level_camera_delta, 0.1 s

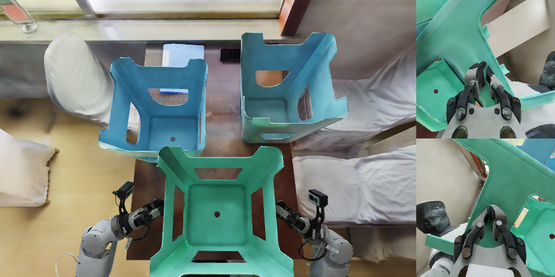R 213 794 30, -82 -32 48, -12 91 41, 0. L -140 796 31, 89 -29 37, -9 -87 -48, 0. Camera 1205, 0 95 31, 100 0 0

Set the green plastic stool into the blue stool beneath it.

R528456495502498498500 L543453498504509502500
